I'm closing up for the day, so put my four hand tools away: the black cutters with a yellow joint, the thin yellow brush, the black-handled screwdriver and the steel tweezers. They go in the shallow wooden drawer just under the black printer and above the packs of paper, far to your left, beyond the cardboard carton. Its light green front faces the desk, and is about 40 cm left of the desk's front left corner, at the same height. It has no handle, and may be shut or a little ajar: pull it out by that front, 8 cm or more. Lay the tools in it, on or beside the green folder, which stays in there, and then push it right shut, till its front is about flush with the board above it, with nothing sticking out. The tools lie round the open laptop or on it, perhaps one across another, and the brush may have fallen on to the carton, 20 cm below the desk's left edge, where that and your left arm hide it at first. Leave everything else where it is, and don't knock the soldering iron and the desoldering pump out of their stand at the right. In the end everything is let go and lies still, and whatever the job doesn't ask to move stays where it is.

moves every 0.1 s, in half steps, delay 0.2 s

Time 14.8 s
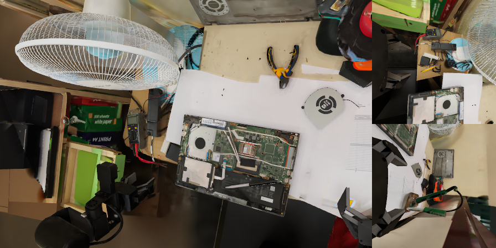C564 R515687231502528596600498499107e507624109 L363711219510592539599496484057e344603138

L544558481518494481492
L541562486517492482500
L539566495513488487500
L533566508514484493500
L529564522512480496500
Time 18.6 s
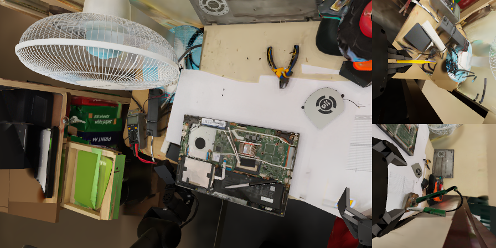C564 R515687231502528596600498499107e507624109 L381755235496574568597486521009e370643159

L498498496
hold
L496500499
L496500499
L496500499
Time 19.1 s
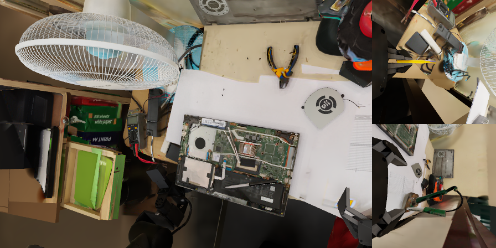C564 R515687231502528596600498499107e507624109 L380750233496574567597486521009e365638154

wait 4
L494470477514498505492
L488440453529496507492
L485430429529494507492
L479422435527492506492
L470414455524488504492e488462461
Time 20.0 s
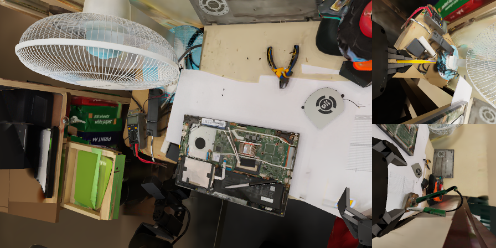C564 R515687231502528596600498499107e507624109 L377741229492563577597487521009e366635149

L465412469517484500492e472456467
L465412498507482493492
L462414518498478489492
L457418546488478485492
L457428560483478482492
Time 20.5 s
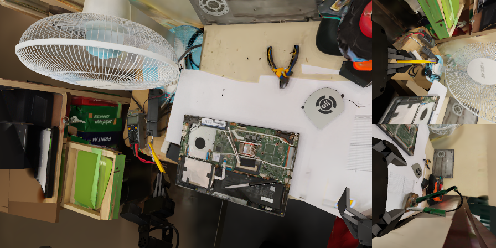C564 R515687231502528596600498499107e507624109 L368720222479552583593483534009e361624140

L458432566483478482492
L459438561481476482492
L455442552482474483492
L452444547485472487492
L446452526487468491492
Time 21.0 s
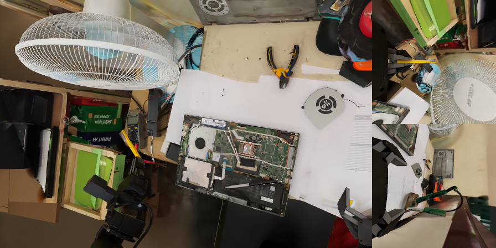C564 R515687231502528596600498499107e507624109 L356705235471569566578478558009e344611143

L446454519492468494492
L443466498494466498492
L442470490496464502492
L442478471495462504492
L444480465498462506493
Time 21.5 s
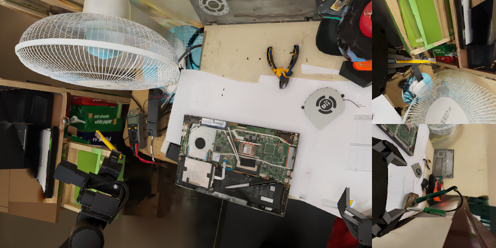C564 R515687231502528596600498499107e507624109 L342695238458578547556481581008e340607146

L446484459500462507492e536518471
L446486459499462509492
L465492477501478506492
L471506485502484504492
L467516478499480504492
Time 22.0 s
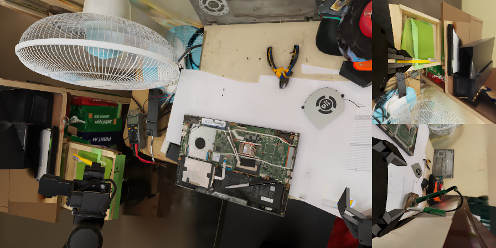C564 R515687231502528596600498499107e507624109 L328691228441576528528486595008e346610141

L467518478499480504492
L479512488501488503492
L488516497501494503492
L493518500
L496520499
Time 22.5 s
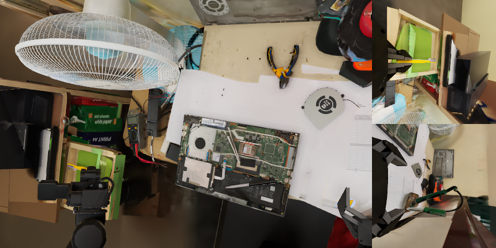C564 R515687231502528596600498499107e507624109 L322694224436574520515487598008e349614140

L497518498500498500492
L498516499
L500516500
L498516499
L498516499500498500493
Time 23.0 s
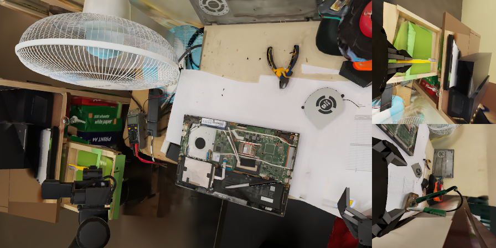C564 R515687231502528596600498499107e507624109 L320698224435573519514487598008e350617141

L501510498
L503504499
hold
hold
L502502501500500500514
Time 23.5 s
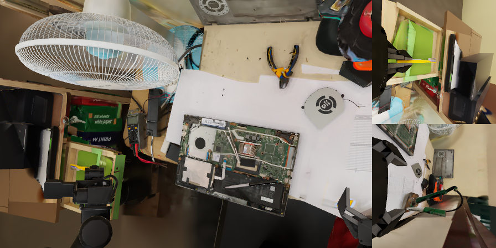C564 R515687231502528596600498499107e507624109 L319700224435573519513487598008e351618142

L502502501500500500513
L500502500500500500510
hold
hold
hold
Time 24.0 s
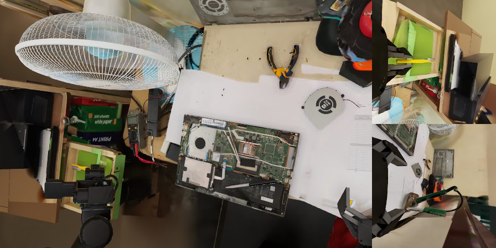C564 R515687231502528596600498499107e507624109 L320700224435573519513487598019e351618142

hold
L507462504501502498500
L512422508
L530428523508510498500
L550460534512518496500
L555478530512518493500
L557486534512518493500
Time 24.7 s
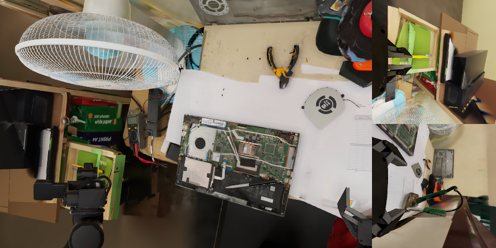C564 R515687231502528596600498499107e507624109 L326688228438573526519482596019e349613140

L562494537512520493500
L564498538512520493500
L564496538513520495500e514512497
L565496539513522495500e514514497
L565498536512520493500
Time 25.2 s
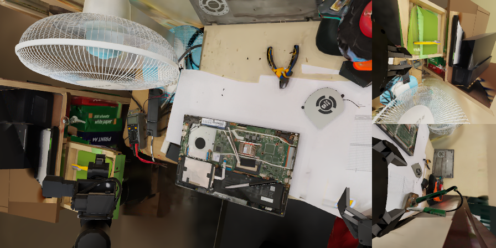C564 R515687231502528596600498499107e507624109 L339686236446573543532471590019e350613139

L564496538512518493500
L565496539513520492500
L564494541514520493500
L564496538511520495500
L565498536509520494500
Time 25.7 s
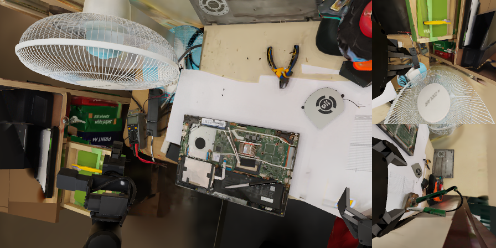C564 R515687231502528596600498499107e507624109 L355685246459569560545459579019e352617140

L563498535509520494500
L563500535505518496500
L566502535504518498500e510532521
L566500535504518498500e510530521
L565504532499518497500
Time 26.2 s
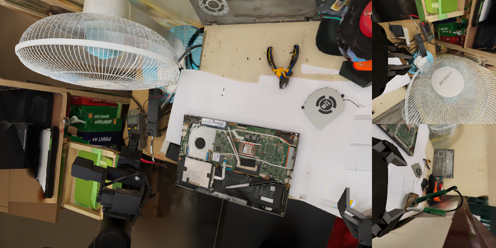C564 R515687231502528596600498499107e507624109 L371685255473566570556451567019e352622145

L567504533498518499500
L564504534498518499500
L565504532496516499500
L568506531493516500500
L568504531496516499500
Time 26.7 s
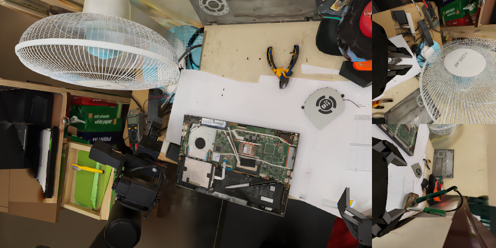C564 R515687231502528596600498499107e507624109 L387686263485567572565451558019e353630152

L566506530493516500500
L568508529490516501500
L567504533492516502500
L566506530491516503500
L569508530489516502500e536538551
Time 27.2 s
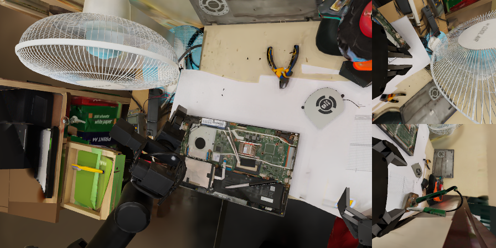C564 R515687231502528596600498499107e507624109 L404688269495573568573456552019e357638164

L568508529489516502500e540534551
L566508527486514503500
L568508529485514504500
L568506529485514504500
L569508527485514504500
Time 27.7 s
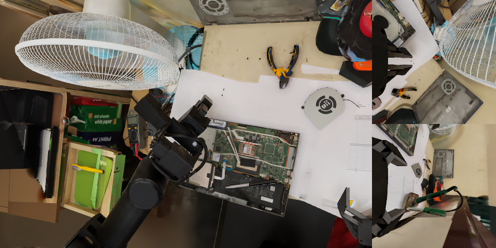C564 R515687231502528596600498499107e507624109 L421692275501581559581465547019e365647177

L569510527484516506500
L569510527484516506500
L566510527484514506500
L568512524481514507500
L568510524481514507500
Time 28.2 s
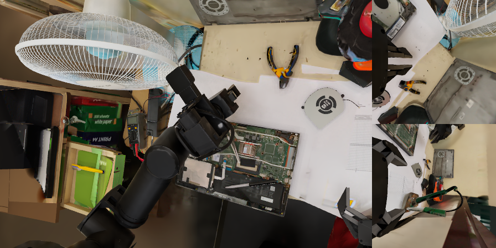C564 R515687231502528596600498499107e507624109 L438695281504589545588476540019e377651195

L567510526480514508500e546486589
L565512525479514510500e543478594
L558508525483512510500
L539504517491508506500
L531506511492506504500
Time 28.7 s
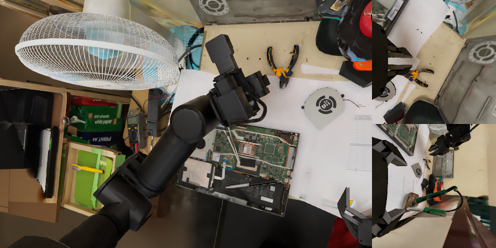C564 R515687231502528596600498499107e507624109 L454699286501596528594489533019e390649214

L528508509489506505500e512476554
L530504508489506505500e509472559
L517504514494506506500
L516504508495504504500
L516502506496504502500
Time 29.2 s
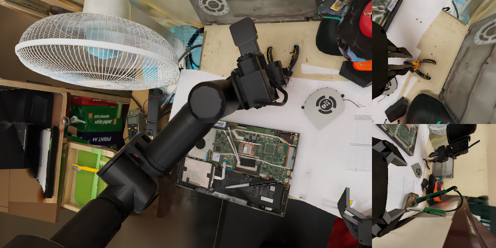C564 R515687231502528596600498499107e507624109 L463700288499598519596496528019e397644226

L515502503496504502500e501478534
L512502503494502501500e495474540
L506502509497504505500
L507502507497504505500
L508502503
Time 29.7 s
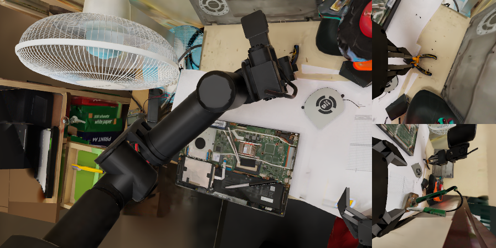C564 R515687231502528596600498499107e507624109 L467701289498599515597498526019e399640233

Le495492511
Le492494509
L496500502
hold
hold
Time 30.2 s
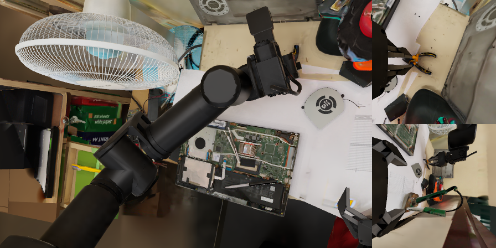C564 R515687231502528596600498499107e507624109 L468701290496599513597500524019e400638236

L500514500501496498540
L500528500501494498540
L499534494499496502536
L500520493499498502518e494488516
L501516496500500500507e491484520
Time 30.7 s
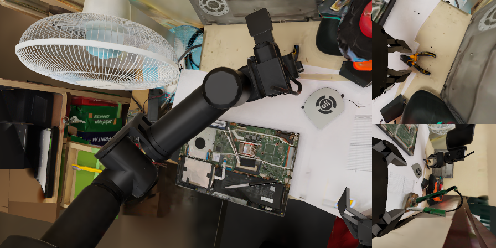C564 R515687231502528596600498499107e507624109 L468704290497599514596499527053e400638235

L497514505
L497516501
L498514499
L500514500499498502500e500488514
L501516498e500486517
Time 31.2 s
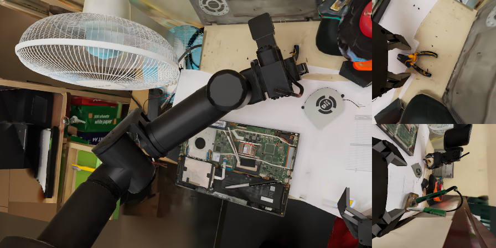C564 R515687231502528596600498499107e507624109 L468709290497599514596499527065e399636238

L495510504
L496506502
hold
hold
hold
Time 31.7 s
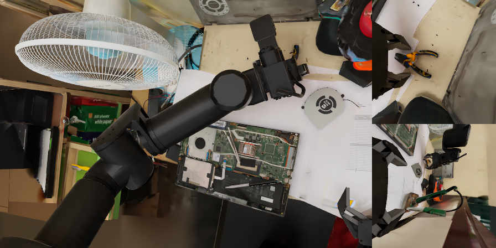C564 R515687231502528596600498499107e507624109 L468711290496599514596500528065e400635239

hold
L500500500500500500460
L500500500500500500460
L500500500500500500460
L500500500500500500460
L500500500500500500460
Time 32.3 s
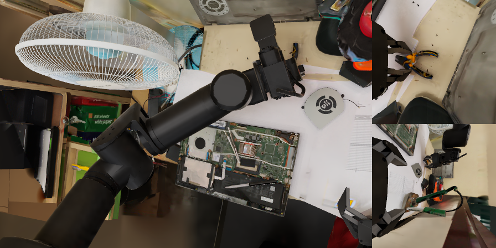C564 R515687231502528596600498499107e507624109 L468711290496599513596500528044e400635239

L500500500500500500460
L500474500
L500450500
L502434504
L502434504
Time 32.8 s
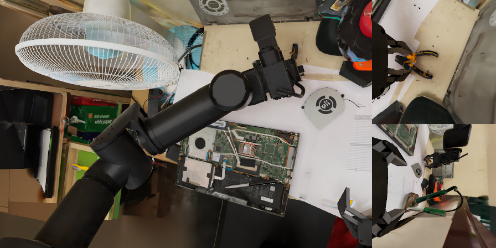C564 R515687231502528596600498499107e507624109 L468708289495599513596501527044e399634240

L502460504e482482519
L502486504e489486517
L495498504
hold
hold
